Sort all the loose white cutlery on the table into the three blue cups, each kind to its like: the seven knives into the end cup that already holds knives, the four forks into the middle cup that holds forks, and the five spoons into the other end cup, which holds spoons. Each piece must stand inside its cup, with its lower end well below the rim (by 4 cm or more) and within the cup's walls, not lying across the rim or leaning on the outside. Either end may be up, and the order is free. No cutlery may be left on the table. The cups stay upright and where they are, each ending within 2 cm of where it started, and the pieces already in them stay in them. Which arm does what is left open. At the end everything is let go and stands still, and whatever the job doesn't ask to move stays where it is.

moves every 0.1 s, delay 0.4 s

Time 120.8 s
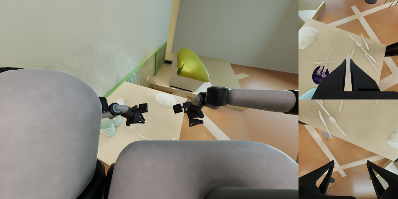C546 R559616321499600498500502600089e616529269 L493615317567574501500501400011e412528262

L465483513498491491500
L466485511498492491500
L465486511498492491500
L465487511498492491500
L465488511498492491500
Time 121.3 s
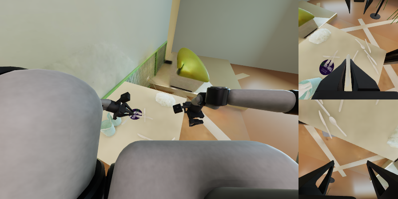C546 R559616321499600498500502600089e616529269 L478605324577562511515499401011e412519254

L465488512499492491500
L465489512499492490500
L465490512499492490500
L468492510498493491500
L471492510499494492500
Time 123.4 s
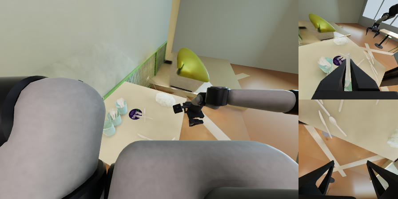C546 R559616321499600498500502600089e616529269 L436593338588530537544481412011e411521254

hold
L500515502499496494500
L499528505500493489500
L500550495499495490500
L502561487498498493500
L501554486498499497500
L501542488
L499533490
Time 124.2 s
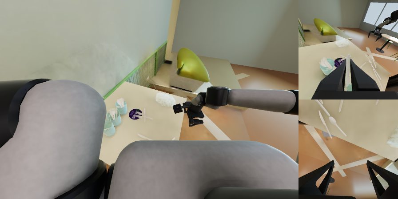C546 R559616321499600498500502600089e616529269 L435599341588521543547479414010e411528257

L499531491
L501528491
L503528489
L502516494499501500514
L502505498500501500514
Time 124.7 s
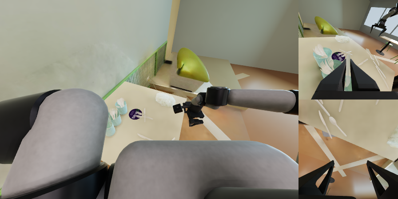C546 R559616321499600498500502600089e616529269 L433621336588518545548476416010e411545261

L501501498500501500509
hold
hold
hold
hold
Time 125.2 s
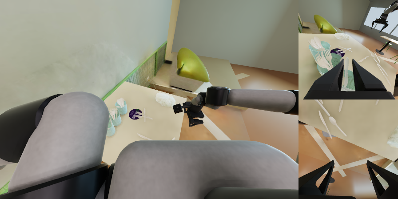C546 R559616321499600498500502600089e616529269 L434629333588518544547474416023e412552262

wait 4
L498486499500501501500
L496472497501503502500
L502466495502506505500
L510469493502509507500
L529488490502512509500
L541503490503513510500
L555514487504517511500
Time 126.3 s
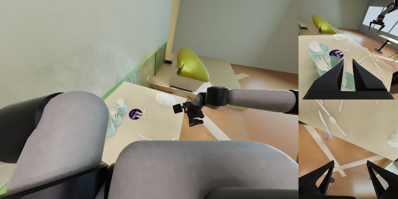C546 R559616321499600498500502600089e616529269 L434623331589519541544476414024e411547261

L564520485504520513500
L568524486505521513500
L566525488506522513500
L562532487505522513500
L561536486505521513500
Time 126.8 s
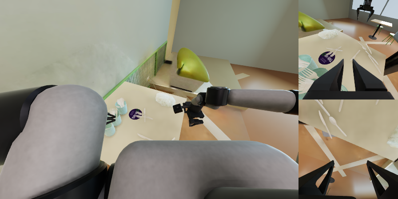C546 R559616321499600498500502600089e616529269 L453622324592536517522488403024e411539261

L557540487505520513500
L554540487505520512500
L540542492504517509500
L529543494503514507500
L513537497501507505500
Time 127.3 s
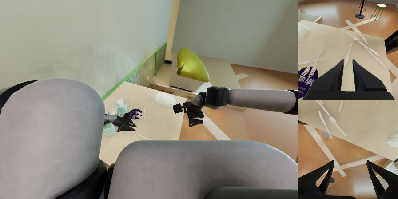C546 R559616321499600498500502600089e616529269 L482640315579559485484497401024e415547269

L508527495500503502500
L504512499
L503503500
L502499501
L503499502
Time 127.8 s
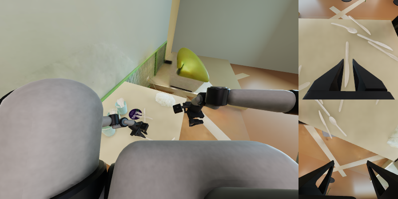C546 R559616321499600498500502600089e616529269 L497658312565571472461499408024e423561278

L503499502
L503499501
hold
hold
L501511501
L502522502500499500500
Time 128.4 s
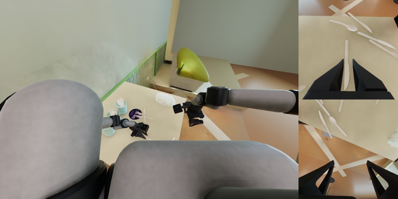C546 R559616321499600498500502600089e616529269 L497662312564571471460499408024e424564278

L503521499
L504515497
L503508501
L501506503
L501503500500499499486
L500502500500499500486
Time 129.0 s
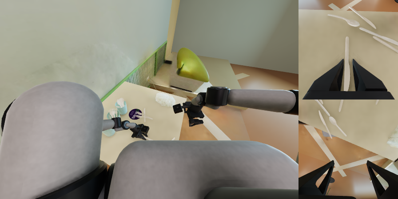C546 R559616321499600498500502600089e616529269 L497668312564571471461498408024e427568279

L500502499500500500493
hold
L500502499
L500502499
L500502499
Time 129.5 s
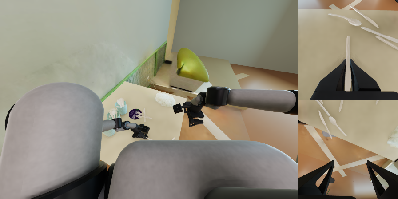C546 R559616321499600498500502600089e616529269 L498670313565571472461499408012e428570279

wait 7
L500489499502500506500
L500476499504500512500
L494457502509503518500
L483446512514504523500
L472440517517506523500
L464442514516508521500
L456447512515509522500
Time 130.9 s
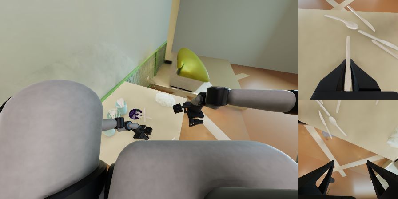C546 R559616321499600498500502600089e616529269 L500664309556578473460497408012e425563279

L453448513514509522500
L453452512514509521500
L450456512514508521500
L445461511514508522500
L441463513514508522500
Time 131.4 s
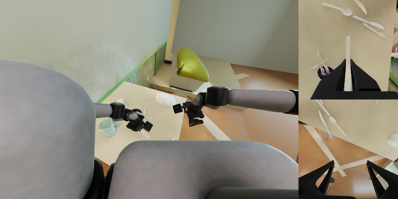C546 R559616321499600498500502600089e616529269 L485637315519598492447504415012e419534275

L439467513514508521500
L439470512514508521500
L447477508511506518500
L454482507509505515500
L465489505506503510500
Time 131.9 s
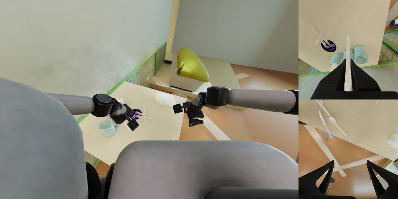C546 R559616321499600498500502600089e616529269 L459618322483597518432502427012e418516261

L474493502503501506500
L489496501
L496498500
hold
hold
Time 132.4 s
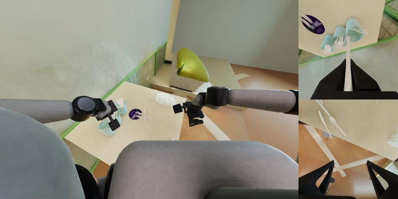C546 R559616321499600498500502600089e616529269 L437609326462585536425495434012e418510249

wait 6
L498507509499501503500
L497514519498502506500
L499527520497504508500
L501536515497504509500
L501543501497503506500
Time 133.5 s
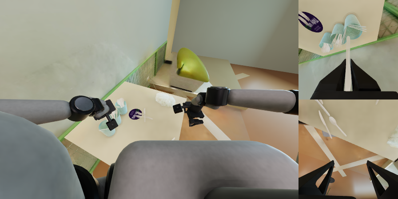C546 R559616321499600498500502600089e616529269 L435608327460584537425494434012e418510249

L502544492498502502500
L501539488
L501532491
L504528494
L503528494
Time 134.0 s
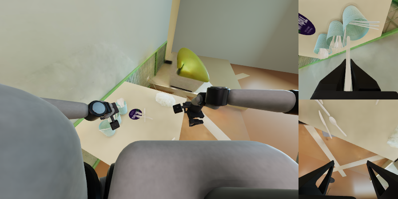C546 R559616321499600498500502600089e616529269 L433622333452580537423483438012e419517264

L503527492
L503523493
L503512497500500500514
L504505499500500500514
L503501501500500500508
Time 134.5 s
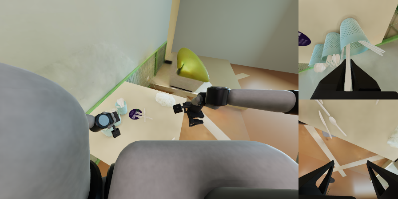C546 R559616321499600498500502600089e616529269 L431638329452580536424482438012e419526270

L502500502
L502500501
L502501501
L502500501
hold
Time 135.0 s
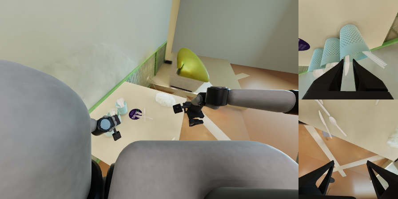C546 R559616321499600498500502600089e616529269 L432642328452580536423482438025e419530272

hold
hold
L503486498500501500500
L506472497499502499500
L514467501499506498500
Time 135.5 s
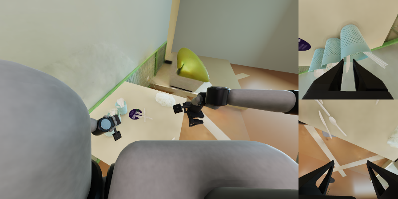C546 R559616321499600498500502600089e616529269 L432642328452580536423482438025e419530272

L517469507499507498500
L533489510497510496500
L543505515496512495500
L557519521495515493500
L564526522494517492500
L568529522493519491500
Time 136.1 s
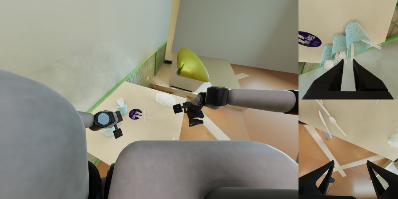C546 R559616321499600498500502600089e616529269 L440631329459582539417484447025e419523269

L569529521493519491500
L564530518494517492500
L561530515495516492500
L546535509495514493500
L533539506496511494500
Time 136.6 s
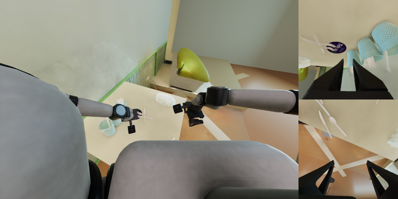C546 R559616321499600498500502600089e616529269 L468640340479589540404489473025e426532283

L517534501497506497500
L509527498498503498500
L506512499
L503503500
L502499500
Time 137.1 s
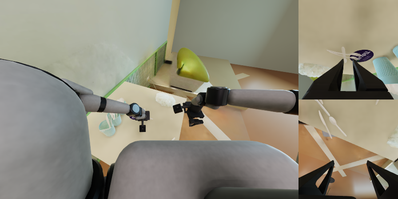C546 R559616321499600498500502600089e616529269 L489655347496593537400498495025e437546295

L502499501
L501499501
L502499501
L501499501
hold
hold
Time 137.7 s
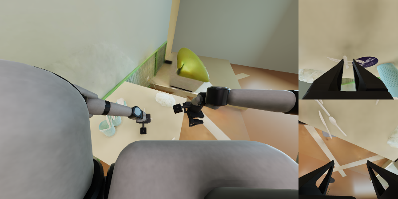C546 R559616321499600498500502600089e616529269 L491663346498594535400499497025e439551296

hold
R501500500 L504498495499494496522
R502500500 L508495491497488492522
R504500500 L511492484494479487512
R506500500 L511494476491474485500
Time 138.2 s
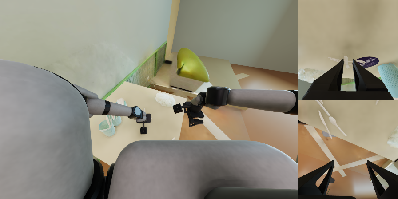C546 R559616321499600498500502600089e616529269 L491663346499594535400500498025e439551296

R507500500e498487497 L512495472490471483500
R509500500e497485496 L513495472490469483500
R510498503 L514496471490469482500
R509498503 L516497471490470481500
R512500501 L516499470490470482500
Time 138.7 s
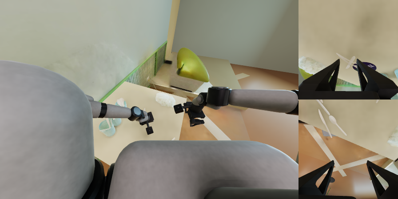C546 R561617320499600498500502600089e616528268 L499658341510595529407520468046e434553292

R512500501 L515500470490470482500
R512500501e498488494 L518501469490471481500
R513500501e497487494 L517503469490471481500
R511498502 L517505468489470481500
R509498502 L517507466488470481500
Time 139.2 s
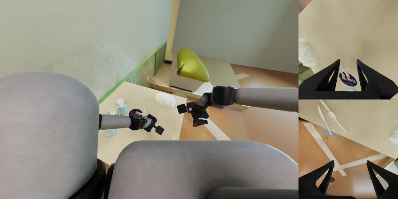C546 R565617320499600498500502600089e616523266 L508654328529593525448537423046e428561283

R511499501 L518509466488471482500
R511499501 L518511465489471482500
R509499501 L519512466489471481500
R508500501 L521513466488472480500
R506500501 L522513468490476482500
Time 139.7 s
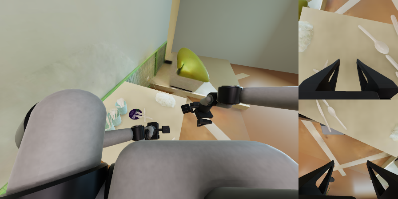C546 R571616321499600498500502600089e615519263 L518653317546583532508532406046e427577269

R504500501 L522512470492480485500e523528447
R502500501e497494500 L518512475494488491500e522521456
Re496494501 L516510477496494495500
R499498502 L511504488498498497500
R497498503 L504502496e505503493
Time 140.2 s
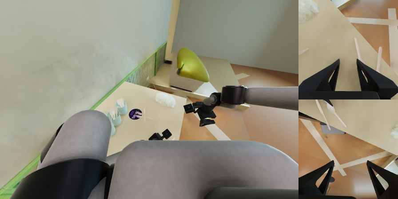C546 R574616321499600498500502600089e615518261 L526658304552573544558508419046e432592248

L502501498
L502501497
L503499497
L503499497
L503500497
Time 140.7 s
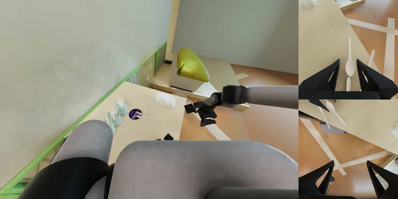C546 R575616321500600498500502600089e615517261 L530662298552571547566501425046e438598236

L502501498
hold
hold
hold
L497511494
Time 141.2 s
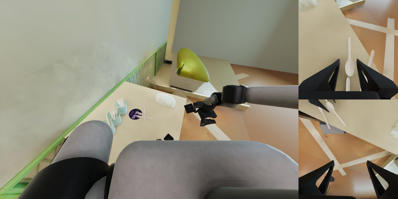C546 R575616321500600498500502600089e615517261 L531661298553571547566501425046e438598236

L495521489
L495522491e508504481
L497516497e511505480
L501508499
L503505500
L499504502501499500478
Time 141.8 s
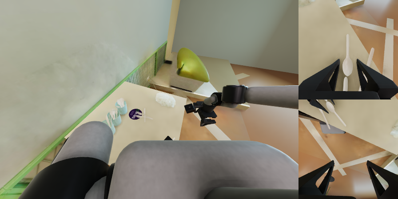C546 R575616321500600498500502600089e615517261 L530666296553571546566500425046e439598234

L499502502501499500478e504501494
L499501500500500500489e503501494
L500501498500500500495
L499501500500500501495
L498501500500500501495
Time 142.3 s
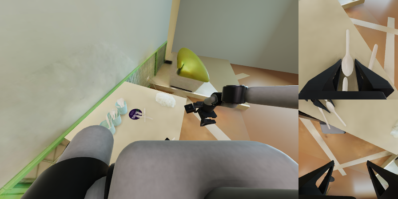C546 R575616321500600498500502600089e615517261 L530669295553571547566500425033e441600229

L499501500500500501505
hold
hold
hold
L499487500496500505500
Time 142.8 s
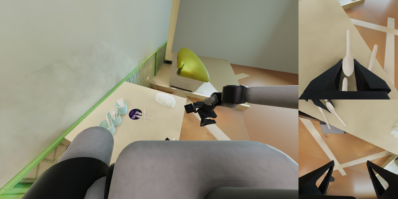C546 R575616321500600498500502600089e615517261 L530670295553571547566500425030e442600229

L498473500492500509500
L498456504491503513500
L494445515492505516500e513509528
L487443529496509514500e506505545
L481450535499512513500
L469455542500515516500
L468453545499517516500
L460452554502517518500
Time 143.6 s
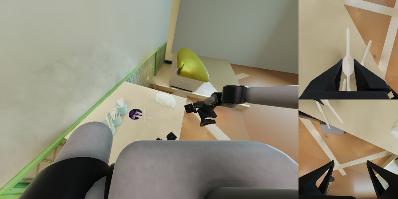C546 R575616321500600498500502600089e615517261 L526654295536588530561502421030e444600238

L450454555500518522500e473393592
L447451561501519523500e482363579
L448451560499519523500e497347556
L442454563498520524500e512347533
L436452572500521526500e523359513
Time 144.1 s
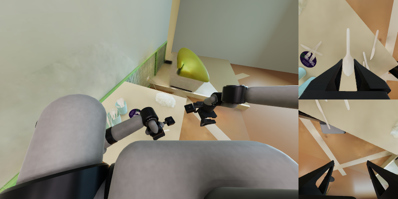C546 R575616321500600498500502600089e615517261 L515636309522596518539508408030e437588272

L431452577501522527500e530382500
L434454576500523527500e532411494
L441460570500521524500e527445494
L454472558499519520500
L459488545495518518500
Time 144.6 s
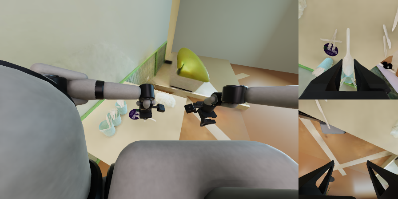C546 R575616321500600498500502600089e615517261 L492622332492599510504511401030e436534295

L457490546496517518500
L462490542497515516500
L468492536497513514500
L480496524497509509500
L486499515498505505500
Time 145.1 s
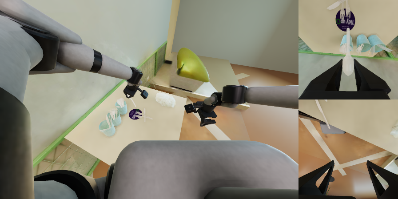C546 R575616321500600498500502600089e615517261 L463608364459590517466503406030e447511294

L495503504498502502500
L501503500
L503502499
L502502498
L501502498
